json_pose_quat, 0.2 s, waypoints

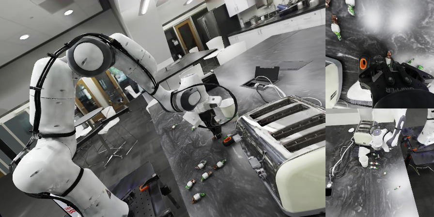R 571 120 15, -1 -1 -100, 3 100 -1, 21. Camera 309 -533 512, 13 94 -31, 84 -27 -47
{"arm": {"position": [0.571, 0.120, 0.015], "rotation": [0.005, -0.013, -1.000, 0.004], "gripper": 0.021}}

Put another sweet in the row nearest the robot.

{"arm": {"position": [0.566, 0.114, 0.046], "rotation": [-0.002, -0.013, -1.000, 0.003], "gripper": 0.000}}
